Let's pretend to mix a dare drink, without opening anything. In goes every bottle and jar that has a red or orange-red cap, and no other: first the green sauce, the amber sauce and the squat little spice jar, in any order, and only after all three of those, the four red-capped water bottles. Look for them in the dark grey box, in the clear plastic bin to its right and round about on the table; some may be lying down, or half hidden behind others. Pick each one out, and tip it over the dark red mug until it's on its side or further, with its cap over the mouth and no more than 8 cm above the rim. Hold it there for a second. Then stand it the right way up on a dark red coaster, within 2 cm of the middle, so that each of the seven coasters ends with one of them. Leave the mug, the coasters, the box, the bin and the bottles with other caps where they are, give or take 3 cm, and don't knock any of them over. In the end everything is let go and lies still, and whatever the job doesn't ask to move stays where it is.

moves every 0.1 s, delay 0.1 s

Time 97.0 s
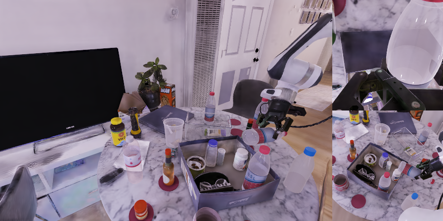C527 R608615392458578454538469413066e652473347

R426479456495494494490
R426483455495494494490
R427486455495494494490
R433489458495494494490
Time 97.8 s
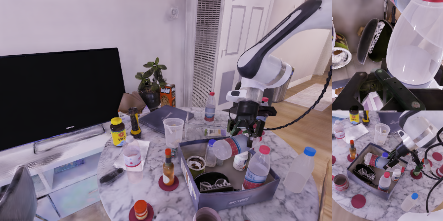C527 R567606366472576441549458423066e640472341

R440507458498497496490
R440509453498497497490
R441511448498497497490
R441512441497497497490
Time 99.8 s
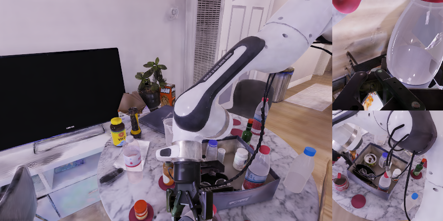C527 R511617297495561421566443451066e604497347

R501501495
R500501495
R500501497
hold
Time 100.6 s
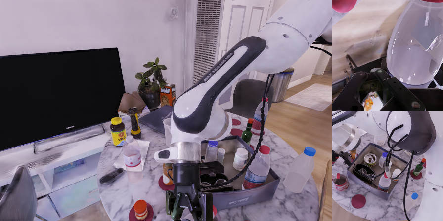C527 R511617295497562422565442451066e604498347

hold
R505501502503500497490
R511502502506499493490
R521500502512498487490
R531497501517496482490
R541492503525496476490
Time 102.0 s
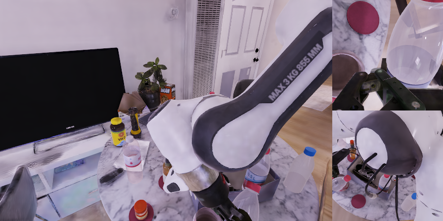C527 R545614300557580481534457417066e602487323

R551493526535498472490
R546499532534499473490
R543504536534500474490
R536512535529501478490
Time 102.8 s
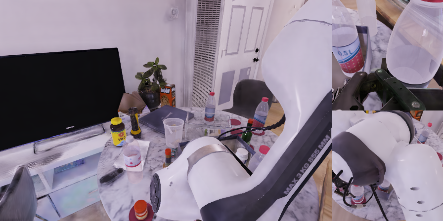C527 R570617318586545523525501403066e591499314

R494529499501500501490
R497520496498500500490
R502512493497500498490
R503505494497500498490
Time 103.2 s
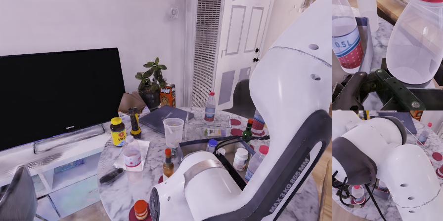C527 R570625319587544524525503403066e588505314

R503502494497500498490
R502500494497500499490
R502499495497500499490
R503499495497500499490
R503499495497500499490
R503499495497500499490
R503499495
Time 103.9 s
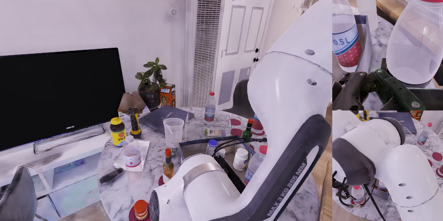C527 R570626318587543524525502403066e587506314

R503499497
R503499499
R503499501
R502499502
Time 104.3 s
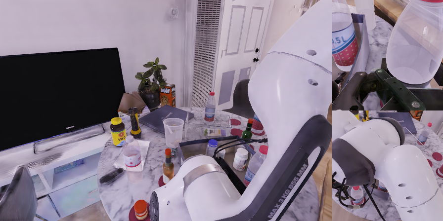C527 R570626317587543523525500403066e587506314

R502499501
hold
hold
hold
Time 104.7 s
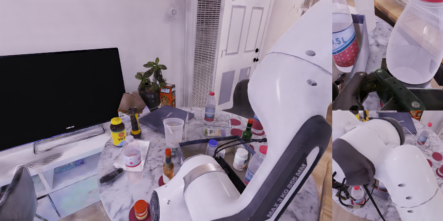C527 R570626317588543522525500403066e587506314

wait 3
R499501500
R499503500
R499503500
R500503500
R500503500500500500522
R500503500500500500522
R500503500500500500522
R500503500500500500515
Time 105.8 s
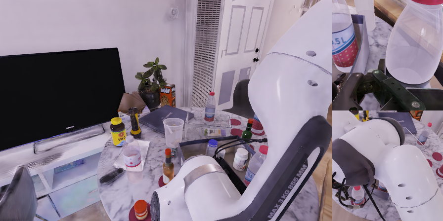C527 R571626317588543523525500403078e587506314

R500503500500500500506
R500503500
R499503500
R499503500
R499503500
R499503500
R499503500
R499503500
R496497498500500499500
R492491496500500498500
R479484492499501498500
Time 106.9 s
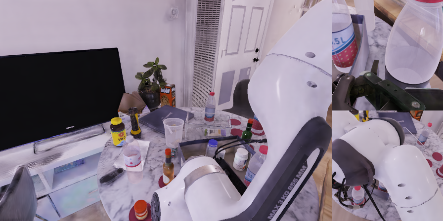C527 R571626317588542523525500403088e587507314

R468479487497501497500
R461477490497504498500
R458477494497506499500
R465480505499511500500
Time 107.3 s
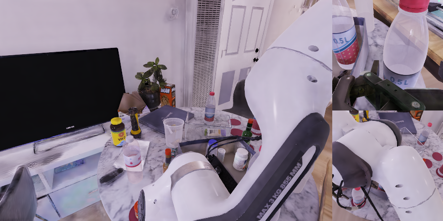C527 R563620314588542521524499403088e586508313

R472482516501516501500
R481486534503523503500
R488488549504529505500
R497489565503534507500
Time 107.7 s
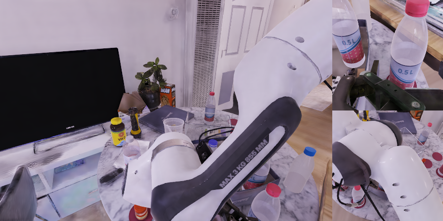C527 R555615321589545507507501400088e586510318

R504488575503537509500
R511486579503538509500
R516483578503538509500
R520483571503536508500
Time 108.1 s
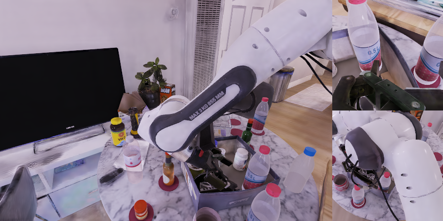C527 R556613343584551480476502403088e589508331

R522485564503534507500
R522491547503530505500
R521496533503526504500
R519502513503518503500
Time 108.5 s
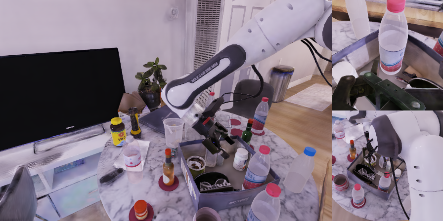C527 R562610365569556454445500416088e597504344

R516506499503512501500
R517504491502505499500
R518500489501501498500
R514498491
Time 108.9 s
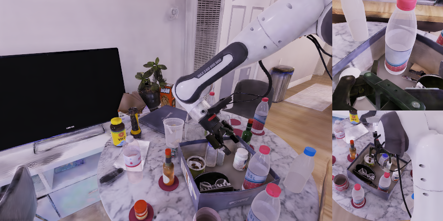C527 R567612368563557447436499423088e600502347

R510496495
R507496497
R505496499
R504496499
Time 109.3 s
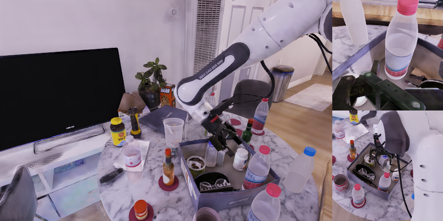C527 R569612366564556447436499423088e601501346

R504497499
R504497499
R503497500
R502498500
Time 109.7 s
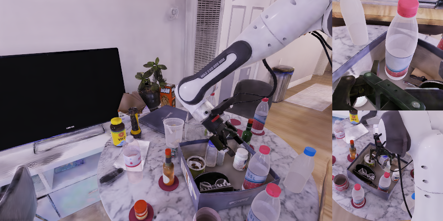C527 R569611366563557447436500423088e602500346

hold
hold
hold
R500502502
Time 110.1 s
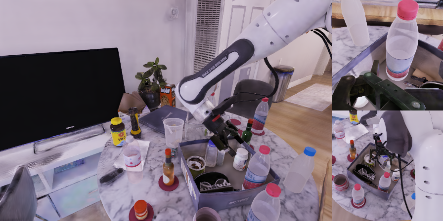C527 R570610366564557448436501423088e602499346

R500501502
hold
hold
hold
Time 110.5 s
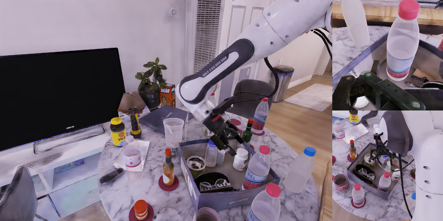C527 R570610366563557448436501423088e602499346

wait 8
R501507499500500501500
R502512497501500502500
R511520489
R520524480499499502500
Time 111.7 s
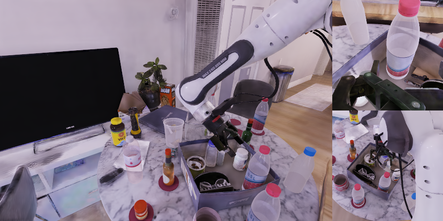C527 R570612366563558448436501423088e602499346

R527526473
R530524470
R529519472498500503500
R526513474499500503500
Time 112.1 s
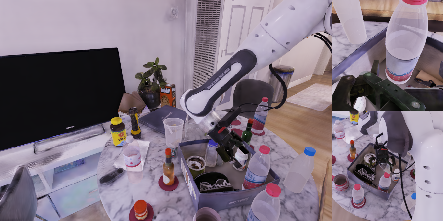C527 R577623360563558448436501423088e602499346

R521506478499500504500
R517502481499500504500
R517497484499500502500
R518494486499500499500
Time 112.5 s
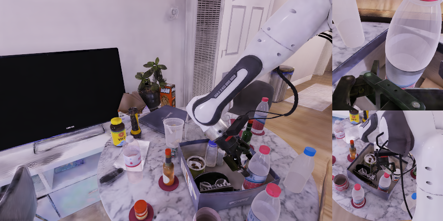C527 R582627356563558448436501423088e603497345

R514493489
R510493492
R506493494
R505492495
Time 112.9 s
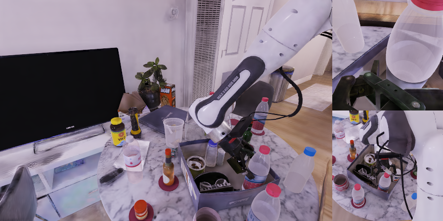C527 R585627354564556448436501423088e604496345

R504493496
R503495498
R501498499500500501460
R500500499500500501460
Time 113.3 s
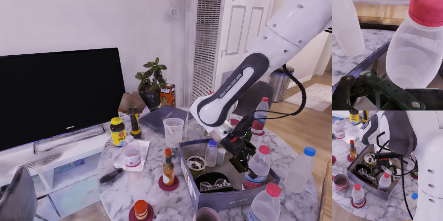C527 R586625353564557448437501423087e605494343

R499502500499501501460
R499503500499501501460
R499502500499501501460
R499502500499500501460
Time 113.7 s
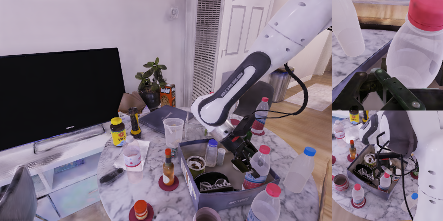C527 R586625353564557448436501423066e605493343

R499502500499500500460
R498502499
R498502499
R498502499
R498502499
R500495499
R501487499498500498490
R498475502498499499490
R495463504497498500490
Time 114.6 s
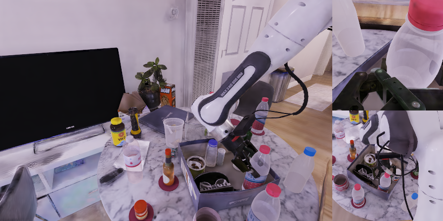C527 R586625353563557448436500423066e605493343

R490453505497497502490
R486447504497497505490
R487451502497498505490
R490458499498499504490
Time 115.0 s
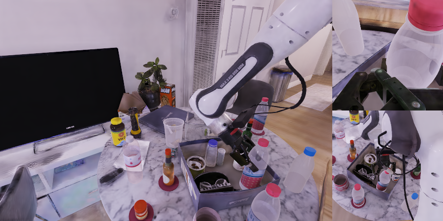C527 R582617354562559448438495421066e607491342

R493469500500500502490
R496477502501500501490
R498483503
R500485502
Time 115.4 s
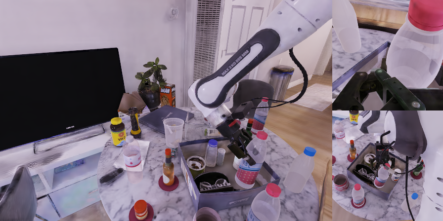C527 R579611355559562448439492421066e610487340

R501487502
R501487501
R501487501
R501487501
R501487502
R502487501
R502489502
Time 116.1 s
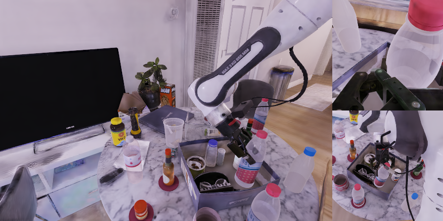C527 R579610355559562448439492421066e610487340

R502493502
R502497502
R503501502
R502502501
